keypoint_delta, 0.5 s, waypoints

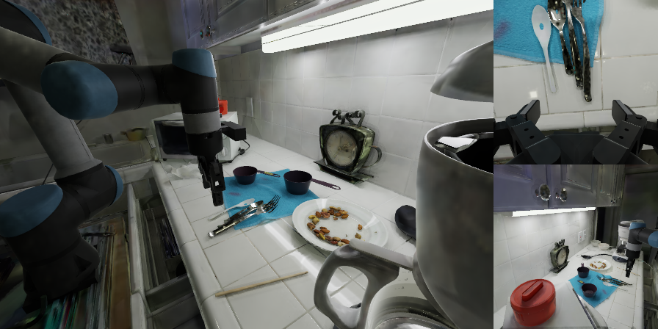R -96 253 437, 1 100 0, 41 -1 -91, 85. Camera 356, -2 39 92, 100 5 0

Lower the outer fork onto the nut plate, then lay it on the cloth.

R500538471490500497508501506
